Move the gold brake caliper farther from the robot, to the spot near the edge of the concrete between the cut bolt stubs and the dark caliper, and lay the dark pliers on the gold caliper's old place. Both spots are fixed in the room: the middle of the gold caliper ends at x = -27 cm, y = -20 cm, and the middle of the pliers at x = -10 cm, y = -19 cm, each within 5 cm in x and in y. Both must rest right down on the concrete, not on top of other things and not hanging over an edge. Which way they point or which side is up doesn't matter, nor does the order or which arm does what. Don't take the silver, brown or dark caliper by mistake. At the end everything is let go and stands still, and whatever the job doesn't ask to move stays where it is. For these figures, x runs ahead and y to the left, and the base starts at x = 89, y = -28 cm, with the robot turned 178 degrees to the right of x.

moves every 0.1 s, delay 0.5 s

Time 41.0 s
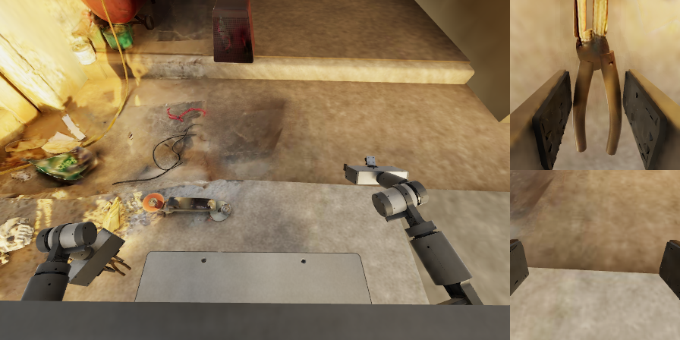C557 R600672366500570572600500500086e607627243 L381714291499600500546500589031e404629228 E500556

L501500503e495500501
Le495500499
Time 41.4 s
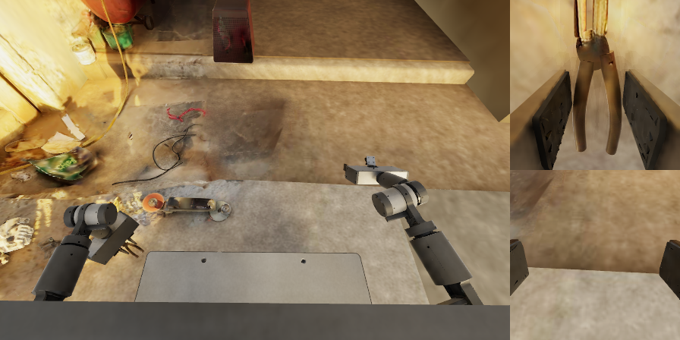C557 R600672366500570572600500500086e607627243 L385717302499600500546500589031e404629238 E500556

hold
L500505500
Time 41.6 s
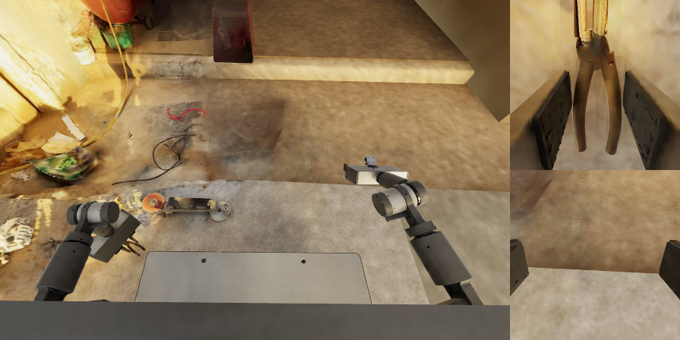C557 R600672366500570572600500500086e607627243 L386717304499600500546500589031e404629239 E500556

L499510500
L499514500
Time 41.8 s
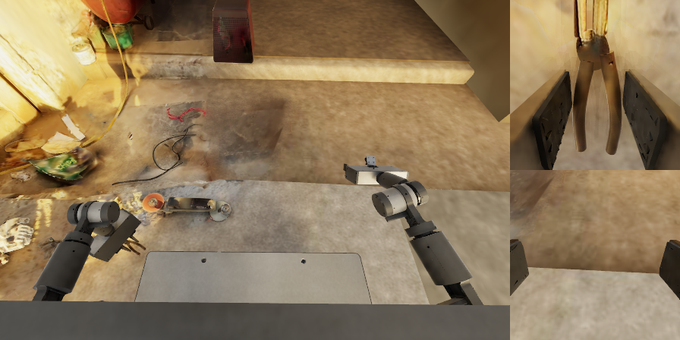C557 R600672366500570572600500500086e607627243 L386717304499600501546500589031e403629239 E500556

L500515500
L500511500
L500508500
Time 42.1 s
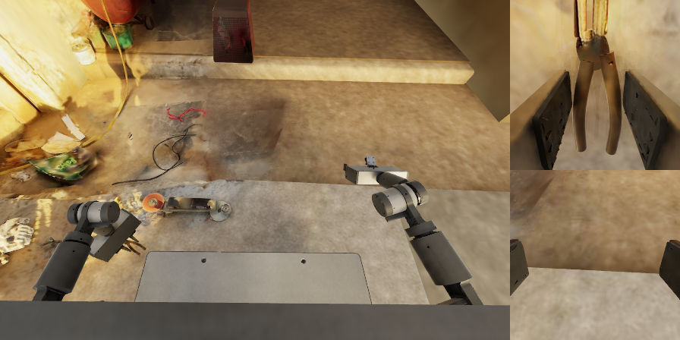C557 R600672366500570572600500500086e607627243 L386717304499600501546500589031e403629239 E500556

L500504501500500500524
L500501500500500500524
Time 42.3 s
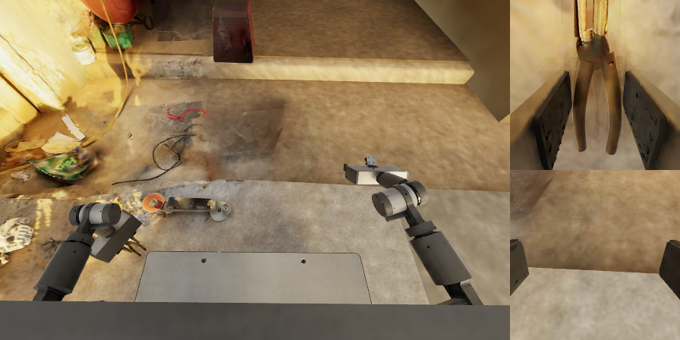C557 R600672366500570572600500500086e607627243 L386720303499600500546500589031e403629239 E500556

L500500500500500500516
hold
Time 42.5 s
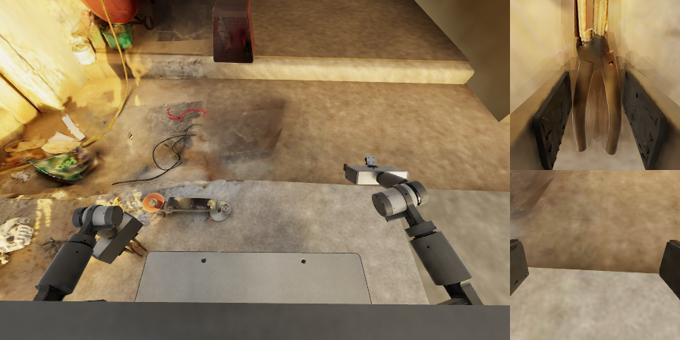C557 R600672366500570572600500500086e607627243 L386723303499600500546500589031e402629240 E500556

hold
hold
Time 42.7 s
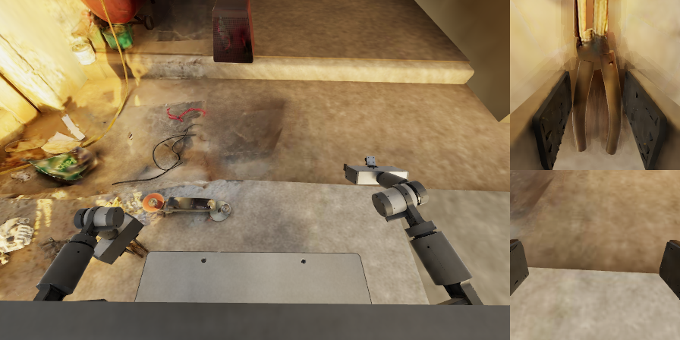C557 R600672366500570572600500500086e607627243 L386724303499600500546500589038e402629240 E500556

hold
hold
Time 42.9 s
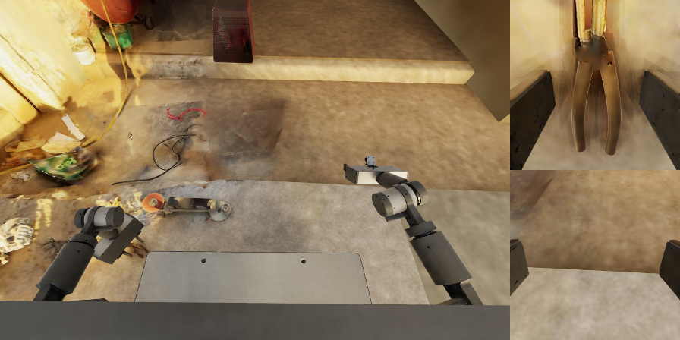C557 R600672366500570572600500500086e607627243 L386724303499600500546500589054e402628240 E500556

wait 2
L500494500
L500488500
L499477498
L498467496
L494461483
L490459470
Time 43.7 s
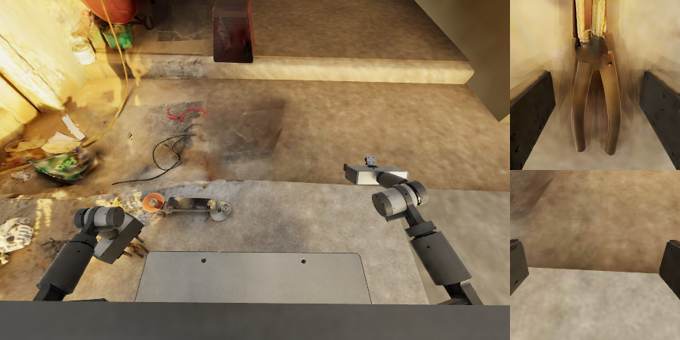C557 R600672366500570572600500500086e607627243 L385723303499600500546500589054e402629240 E500556

L490467467
L491474471
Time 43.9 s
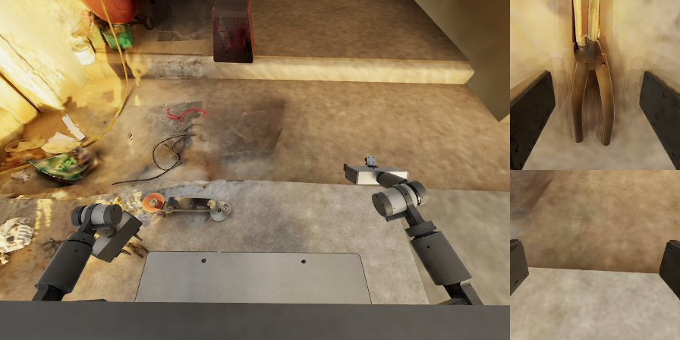C557 R600672366500570572600500500086e607627243 L385718304499600501546500589054e402629239 E500556

L493483479e495500482
L495489486e495500488
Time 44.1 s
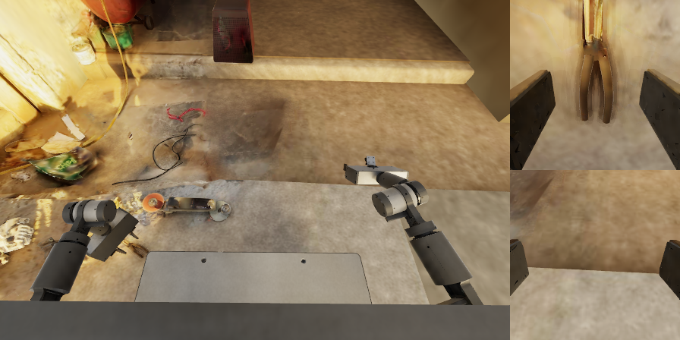C557 R600672366500570572600500500086e607627243 L384709302499600501546499589054e403629236 E500556

L498495493
hold
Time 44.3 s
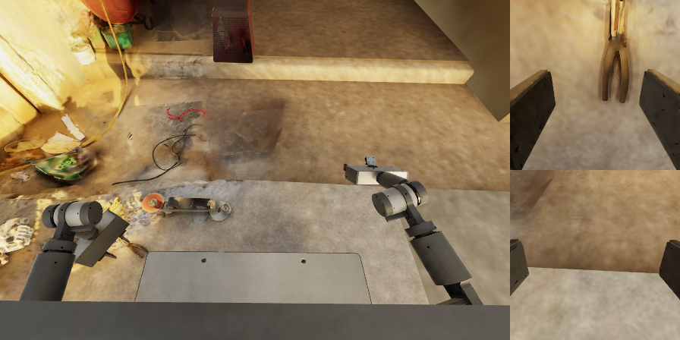C557 R600672366500570572600500500086e607627243 L382703296499600501546500589054e403629232 E500556

hold
hold
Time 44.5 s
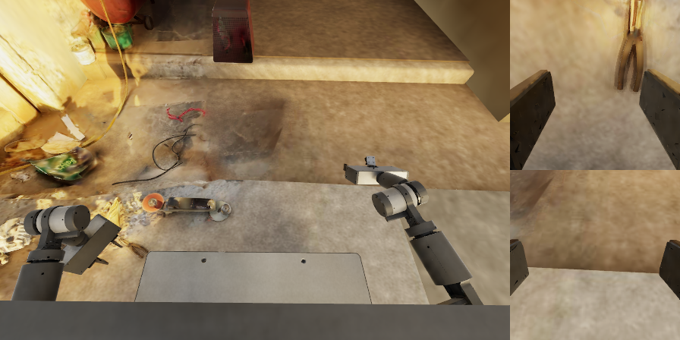C557 R600672366500570572600500500086e607627243 L380698290499600501546499589054e403629227 E500556

hold
hold
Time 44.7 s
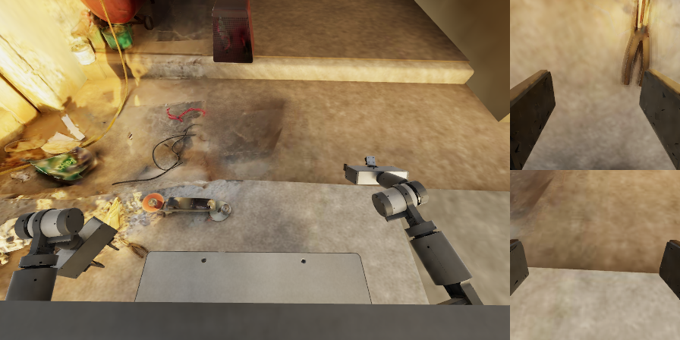C557 R600672366500570572600500500086e607627243 L380696288499600501546500589054e402629225 E500556

hold
hold
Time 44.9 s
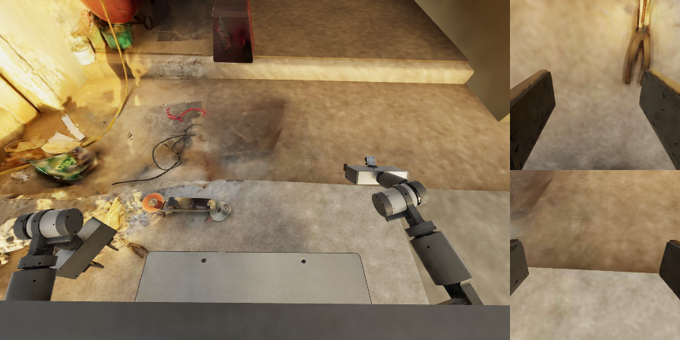C557 R600672366500570572600500500086e607627243 L380696288499600501546500589054e402629225 E500556

hold
hold
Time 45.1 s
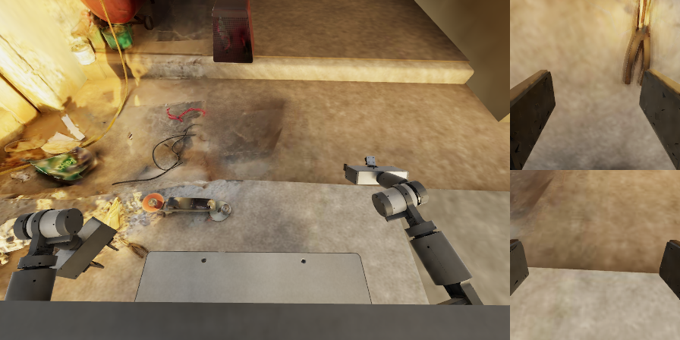C557 R600672366500570572600500500086e607627243 L380696288499600501546500589054e402629225 E500556

hold
hold
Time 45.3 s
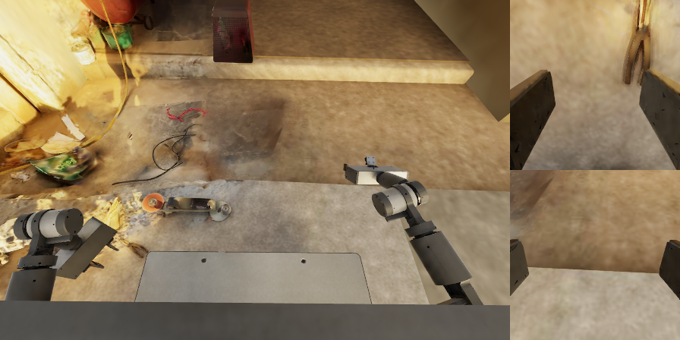C557 R600672366500570572600500500086e607627243 L380696288499600501546500589054e402629225 E500556

hold
hold
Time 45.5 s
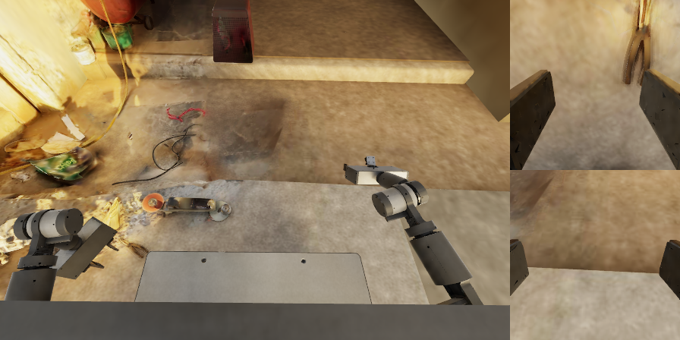C557 R600672366500570572600500500086e607627243 L380696288499600501546500589054e402629225 E500556

done
